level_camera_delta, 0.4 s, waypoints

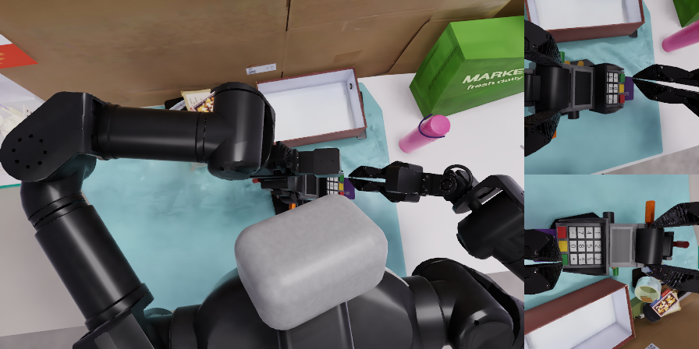R 217 903 137, -60 78 19, 12 -15 98, 0. L 80 861 123, 35 94 -2, -4 -1 -100, 54. Camera 1116, 0 99 16, 100 0 0

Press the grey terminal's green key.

R495510501501500500500 L500500500500500500460
